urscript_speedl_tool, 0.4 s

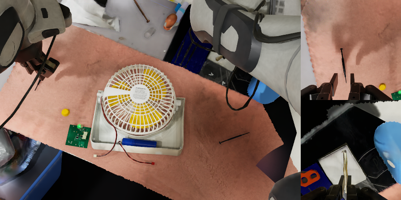R 212 837 427, -4 100 -3, 54 -1 -84, 8. L -218 818 361, 1 100 -3, 89 -2 -45, 27. Camera 867, 4 94 34, 100 -4 0

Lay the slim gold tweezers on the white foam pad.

speedl(in_tool([0.002, 0.000, 0.000, 0.00, 0.00, 0.01]), a=5) # right
rq_move(255) # right
speedl(in_tool([0.000, 0.000, 0.030, 0.00, 0.00, -0.18]), a=5) # left
rq_move(178) # left
